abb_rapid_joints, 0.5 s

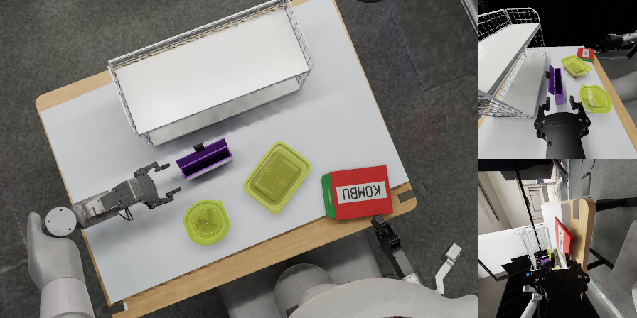R joints -53 7 -13 -74 102 -5 54, 115 -200 42, 96 3 -29, -29 8 -95, 27. L joints -45 44 86 -43 -53 -37 -66, 393 211 120, 4 -88 -47, -100 -5 0, 52. Camera 285 88 1378, 7 -3 -100, -38 -92 0
T_ROB_R: MoveAbsJ [-52.9,7.1,-13.0,-74.1,102.2,-5.0,54.0], vmax, fine, tool0;
T_ROB_R: g_MoveTo 26.8;
T_ROB_L: MoveAbsJ [-44.7,44.1,86.4,-43.0,-53.4,-36.8,-66.2], vmax, fine, tool0;
T_ROB_L: g_MoveTo 51.6;

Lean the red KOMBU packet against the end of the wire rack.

T_ROB_R: MoveAbsJ [-49.9,3.0,-14.4,-67.7,108.6,-11.7,59.0], vmax, fine, tool0;
T_ROB_R: g_MoveTo 27.0;
T_ROB_L: g_MoveTo 51.9;
